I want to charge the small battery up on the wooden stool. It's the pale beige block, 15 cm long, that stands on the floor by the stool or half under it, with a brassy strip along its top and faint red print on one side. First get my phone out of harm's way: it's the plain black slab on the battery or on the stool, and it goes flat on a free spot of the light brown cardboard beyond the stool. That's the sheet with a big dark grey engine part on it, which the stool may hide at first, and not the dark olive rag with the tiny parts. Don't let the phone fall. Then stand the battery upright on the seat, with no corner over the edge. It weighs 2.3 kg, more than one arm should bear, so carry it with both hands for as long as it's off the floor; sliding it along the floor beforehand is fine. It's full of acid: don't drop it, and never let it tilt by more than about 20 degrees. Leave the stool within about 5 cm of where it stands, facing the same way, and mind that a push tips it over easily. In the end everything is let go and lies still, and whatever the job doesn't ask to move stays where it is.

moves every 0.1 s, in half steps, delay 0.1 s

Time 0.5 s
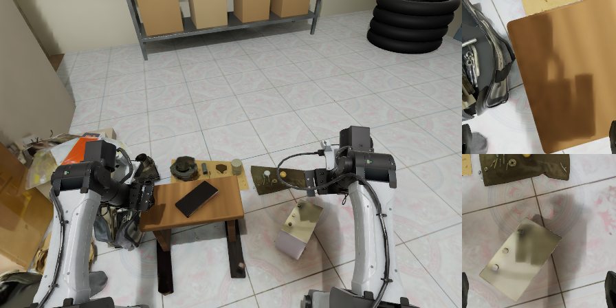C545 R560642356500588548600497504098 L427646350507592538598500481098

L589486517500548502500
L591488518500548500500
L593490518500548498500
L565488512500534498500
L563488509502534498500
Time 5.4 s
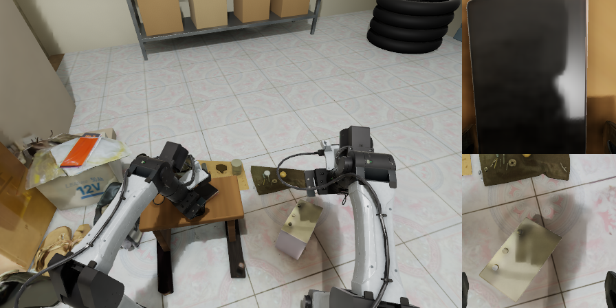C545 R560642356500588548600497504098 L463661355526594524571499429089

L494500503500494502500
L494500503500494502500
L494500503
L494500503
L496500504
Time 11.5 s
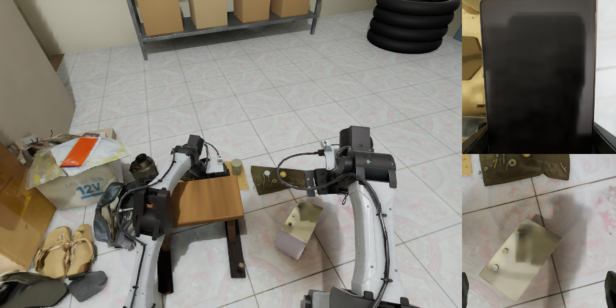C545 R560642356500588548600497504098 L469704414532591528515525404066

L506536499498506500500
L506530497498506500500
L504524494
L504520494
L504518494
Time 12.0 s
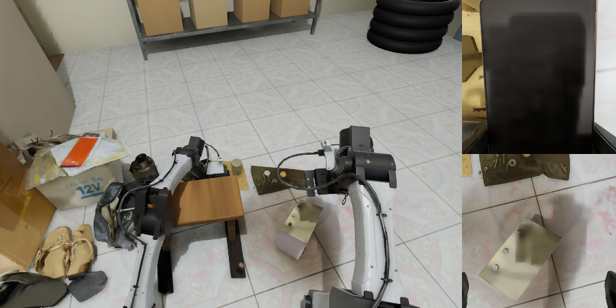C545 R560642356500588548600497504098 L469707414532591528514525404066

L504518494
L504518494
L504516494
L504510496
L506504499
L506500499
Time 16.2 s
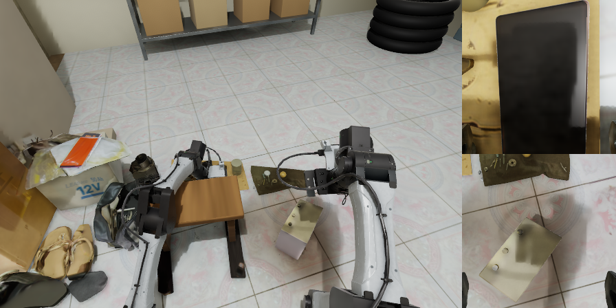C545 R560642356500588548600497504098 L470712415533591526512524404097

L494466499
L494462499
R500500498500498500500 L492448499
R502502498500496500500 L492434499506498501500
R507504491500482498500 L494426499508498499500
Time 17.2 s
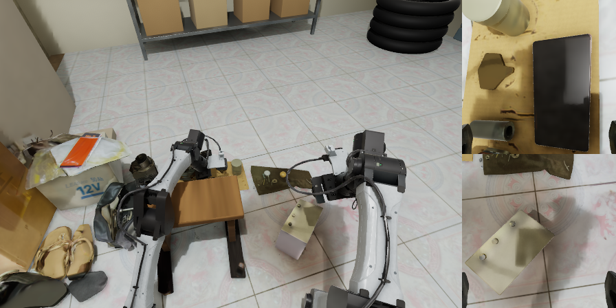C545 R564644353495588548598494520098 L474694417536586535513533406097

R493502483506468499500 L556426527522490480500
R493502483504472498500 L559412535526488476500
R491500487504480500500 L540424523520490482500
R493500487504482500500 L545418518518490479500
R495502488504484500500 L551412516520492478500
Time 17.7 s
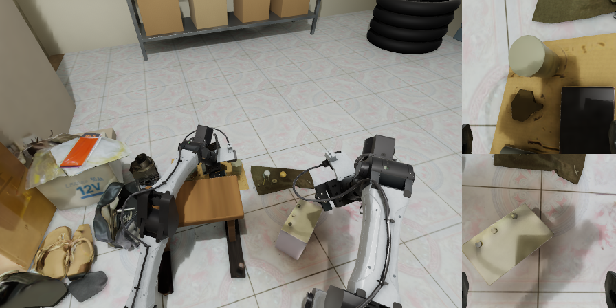C545 R565645352491587548594492533098 L484688422542579546519542411097

R497502486504482500500 L563398519524492474500
R493502487504486502500 L549414510518494479500
R493500487504484502500 L548412502516494479500
R493500485504484502500 L552406500516492477500
R495502486504482500500 L561396495518492473500
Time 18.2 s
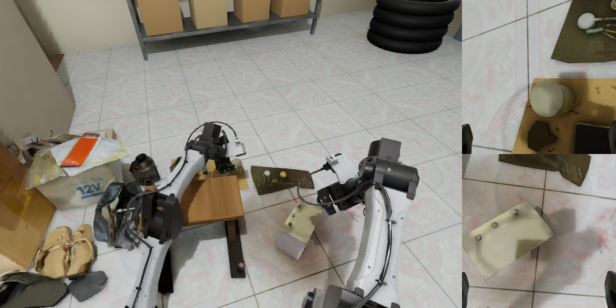C545 R566645350488587548592491539098 L494680425548570553525548416097

R495500490504486500500 L547406494516492479500
R493502489504484500500 L544408480509492483500
R495502488504484502500 L543412471507490485500
R495504486504482502500 L551406466507490483500
R495500488504484502500 L536414473509490487500
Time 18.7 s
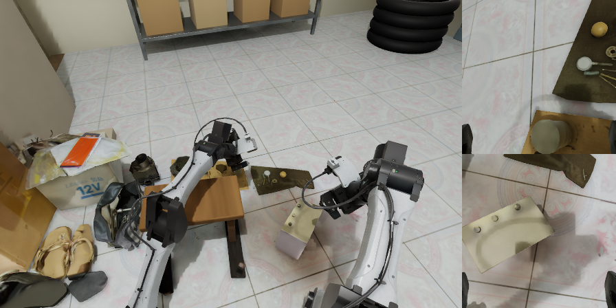C545 R567646349485587548588490546098 L507672422554563556529549418097

R493502489504484502500 L531420462507490489500
R495502490504482502500 L526428454503488492500
R495504490504482502500 L529434440498486496500
R495504492504484502500 L522452452498488496500
R495504494504484502500 L516468447496488500500
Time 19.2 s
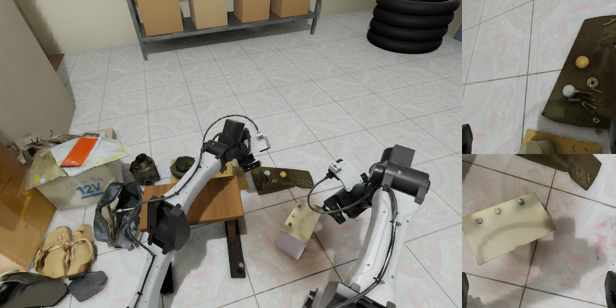C545 R568646347482586547584488554098 L519661411557559557531548418097

R495506492504484504500 L511480441494486503500
R495508492504484504500 L512478431494484505500
R495506494504486504500 L509474445496486504500
R493506493504486504500 L509472443500486502500
R495506494504486504500 L503478438500484504500
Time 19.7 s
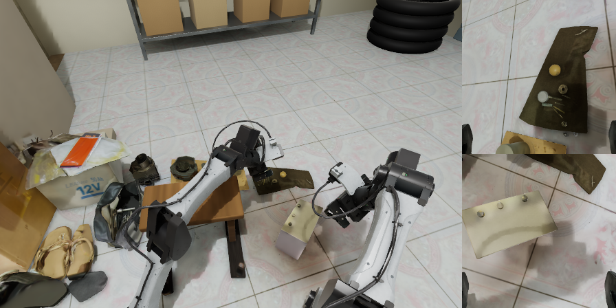C545 R568647345480586547580486559098 L525660399555564554530545416097

R495508492504486504500 L506484430500484504500
R494506496504488504500 L504478448502486502500
R492506495504488504500 L503478446504486498500
R493506493504488504500 L499482442506484499500
R493508491503488506500 L502486430506482501500
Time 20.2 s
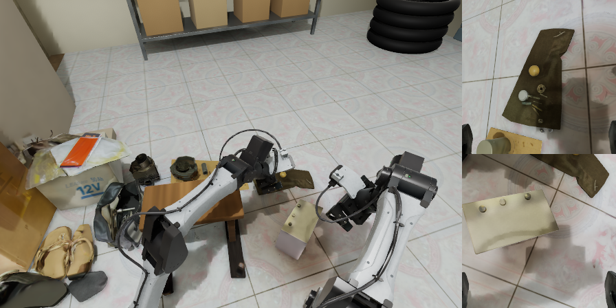C545 R569648344477585547576485564098 L530661386551566554530545416097

R493506493503490506500 L503480446506486499500
R493506493504488504500 L500482448506484495500
R491508493504488504500 L495490445509482493500
R491510491504486504500 L491496435506480495500
R491506493504488504500 L494492447506484495500
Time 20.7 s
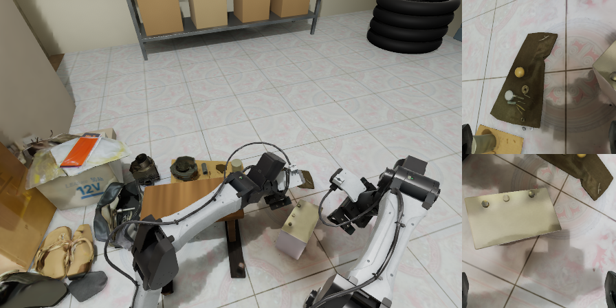C545 R569650343475585547572484568098 L535662372550565557532547418097

R491506493504488502500 L492494449507482491500
R489508493504486502500 L486502447507480487500
R487510489504484502500 L486508433507480487500
R489506491506488502500 L486502449505482488500
R485508491506486501500 L482506452503482484500
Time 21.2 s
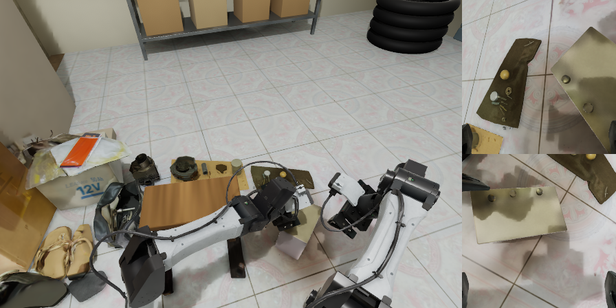C545 R568652342472585545566483573098 L539665355553560560536548420097

R481510488506482499500 L480514452504478476500
R479512484504478498500 L477526438502478474500
R483506489504482498500 L478518452500482482500
R479510488504478496500 L473524458496480478500
R473516484504474494500 L471526459495478467500
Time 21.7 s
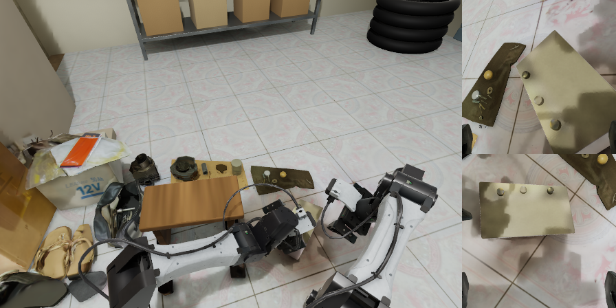C545 R567654340470585543559481579098 L540670344557553563545544422097

R475518482504474494500 L469530457493480469500
R472520480503468492500 L468542453487480467500
R470524477501464490500 L465544457485478461500
R475518482501472492500 L466532471489480469500
R478520480501472490500 L462534475484482471500
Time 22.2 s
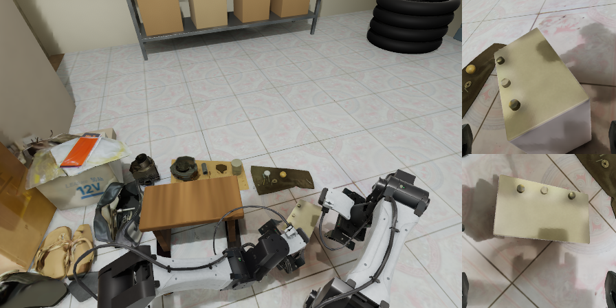C545 R563658337467586538544479587098 L538678334564543564557529423097

R476522478501470490500 L463528481485484467500
R478520480501472492500 L463526481484484471500
R480518480501474492500 L467530487484486473500
R480520480501476494500 L471524492486488473500
R481518482501478494500 L472526496486488477500
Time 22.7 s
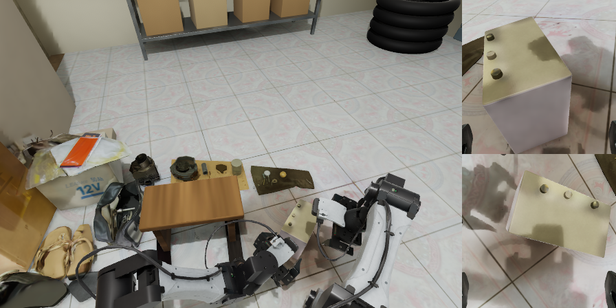C545 R560662334466588532529477593098 L535683329569535564564511424097

R485512485500484496500 L480530504489490489500
R489508489500488498500 L487530509491492493500
R489508491500492498500 L491532513492494497500
R489508491502492498500 L491534517494494499500
R489506491502494500500 L493530517494494499500
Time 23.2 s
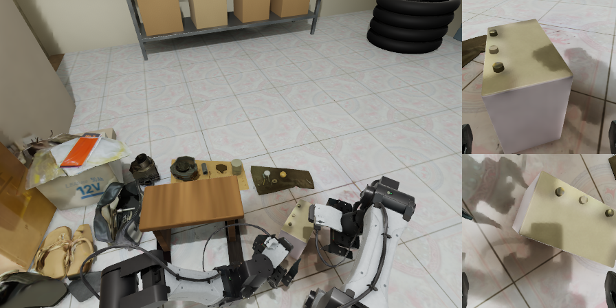C545 R558665332466589529522477595098 L535685329570532564567502425097

R491506493 L492526521494494499500
R492504495 L492518521496494500500
R494502498 L493510517496494498500
R494502499 L493504515498494496500
R494502499 L493502515498494496500
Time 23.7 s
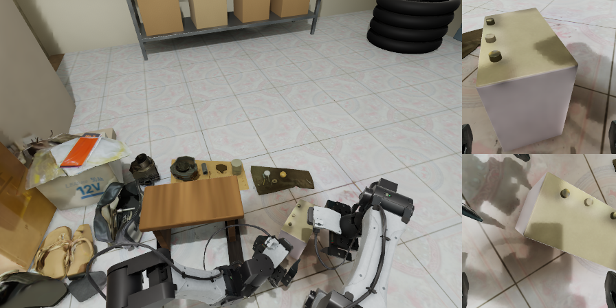C545 R558665331465589529520477595098 L535688330570533563567502425098

R494502498 L491504515498494498500
R494500499 L491506515498494498500
R496498500 L493506511
L494506505
L494506503
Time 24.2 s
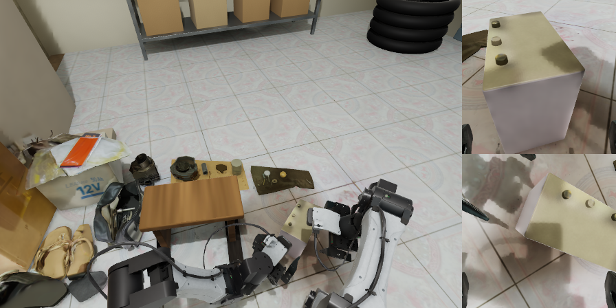C545 R557666330465589529519477595098 L535688331569532564568500426098

L496504502
L496504502
L496506500
L496506500
L496506498
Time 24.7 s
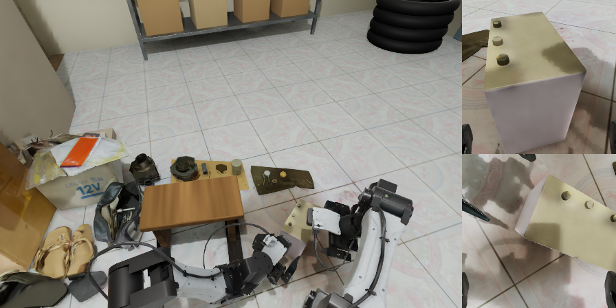C545 R557665330465589529519477595098 L535688332569532564568500427098

L496506498
L498504500
hold
hold
L511506511500498502500
L524508524500496500500
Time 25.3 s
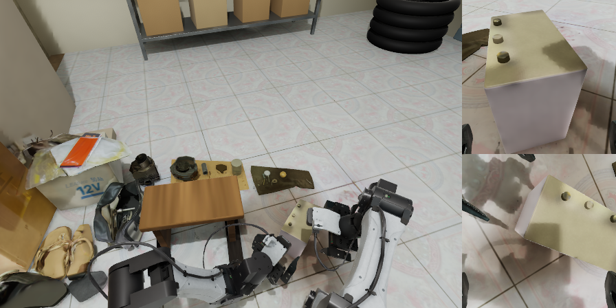C545 R557665331465589529519476595098 L535689332569533564568500427098

L531506535
L537490541502498494500
L540478527503500492500
L543476512503502492500
L544476498503504492500
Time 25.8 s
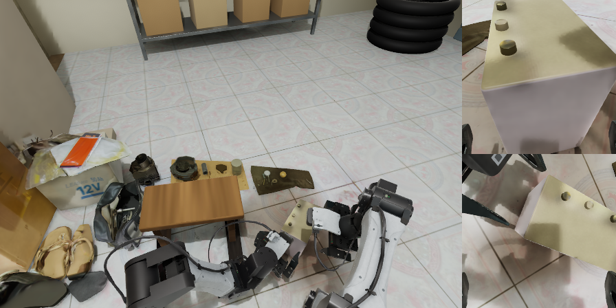C545 R557665331465589529519476595098 L538694337566535566571501429098

L543480490502504494500
L539480495
L536480497502502494500
L534484507504494496500
L533488515504488500500
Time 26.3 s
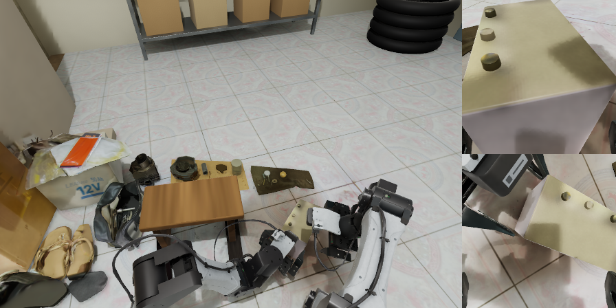C545 R557665331465589529519476595098 L542694339566534567571501429098

L528488520506480502500
L522486524508476501500
L518482522508478499500
L517484517508482499500
L517484515506486499500
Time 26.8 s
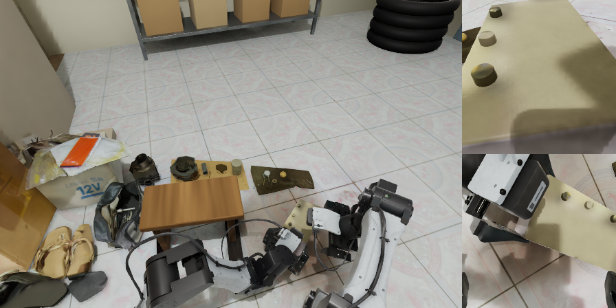C545 R557665331465589529519476595098 L545696343557535575578506438098

L517484515506488499500
L517484515504490498500
L515484517504490498500
L513484513504492498500
L511482507504494496500
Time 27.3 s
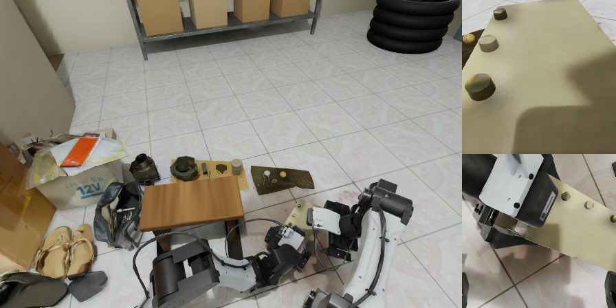C545 R557665331465589529519476595098 L546697345553534577581507441098

L512482503502496496500
L512482503
L512482503
L512482503
L508484503
L506492501
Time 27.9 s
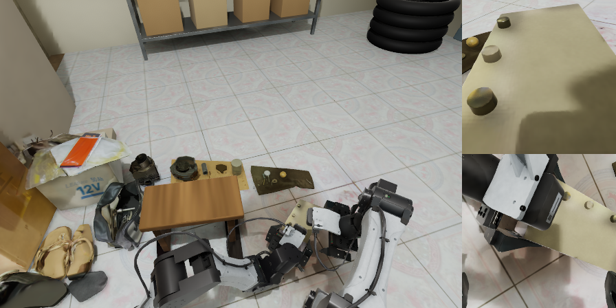C545 R557665331465589529519476595098 L547695347552533579582507443098

L504498498
L504498496
L502500496
L502500496
L502500496
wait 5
L500500500500500500492
L500500498500500500492
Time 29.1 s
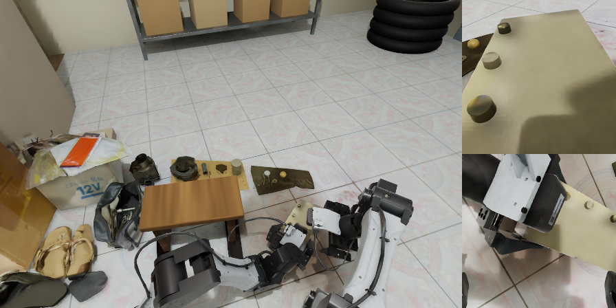C545 R557665331465589529519476595098 L547695347552532579582507444094

L500500500500500500485
L498500504500500500485
L498500504500500500485
L498500504500500500492
L498500502500500500492
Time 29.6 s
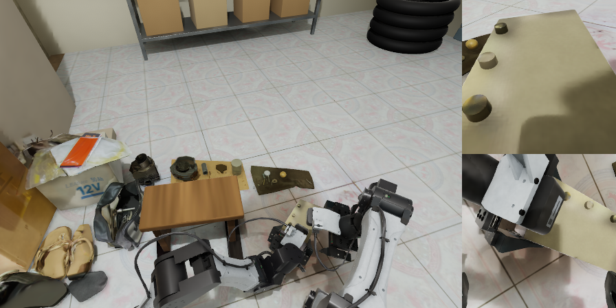C545 R557665331465589529519476595098 L547695346552532579582507443090

R488508499500492498500 L491496485502512500492
R476514498500484498500 L484492471502524498490
R462526495498474500500 L469494459500538500490
R458532494498468500500 L458494452500546502490
R458534494498466500500 L456494446500552502490
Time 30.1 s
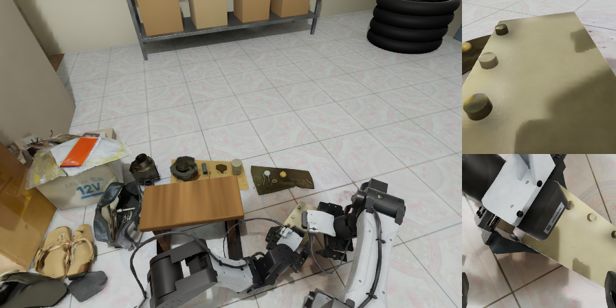C545 R552667330462589526510476597098 L545695344560531574577506436090

R462532493498468500500 L459494442500556502490
R470534495500476498500 L461492443500558502490
R478540496500484498500 L461494439500560502490
R488530495500492500500 L461492437500562500490
R494518496 L459492434500562498490
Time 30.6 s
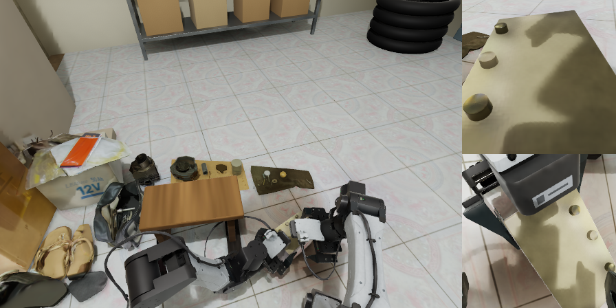C545 R546675329458589519493476597098 L535695337579532552554505416089

R498508498 L460492430500564498490
R498504500 L460492428500566498490
R498504500 L473492436500552498490
R498504500 L475490434500550496490
R498504500 L475490436498550496490
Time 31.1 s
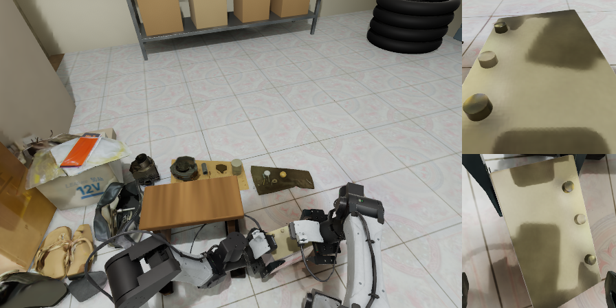C545 R546675329458589519493476597098 L529695333589533533533505406090

L474490432498552496490
L479490436498544496490
L484492449498532496490
L485492459498522496490
L487494467498516498490
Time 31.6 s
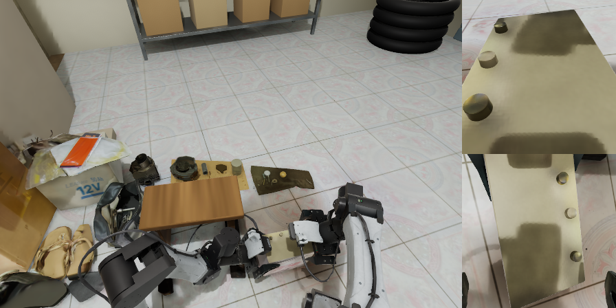C545 R545675329458589518492476597098 L526695330592533521521505402090

L484496473498514498490
L484496479500512498490
L482496480500510500490
L484496481500510500490
L484496481500510500490
